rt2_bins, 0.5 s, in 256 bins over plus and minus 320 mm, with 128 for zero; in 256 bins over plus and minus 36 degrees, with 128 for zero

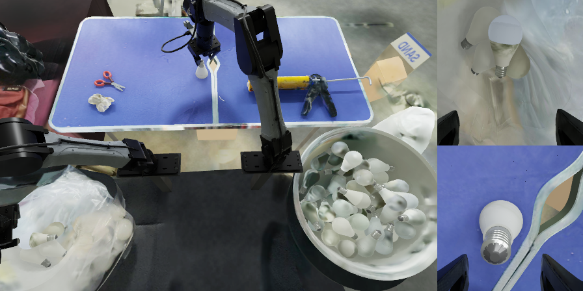R 406 20 294, 13 7 -99, 49 -87 0, 56. L -193 608 200, -6 21 -98, 96 27 1, 73. Camera -256 1 938, 41 -4 -91, -4 -100 2

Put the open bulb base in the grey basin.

0 127 129 119 128 127 130 109 128 128 128 128 128 128 64
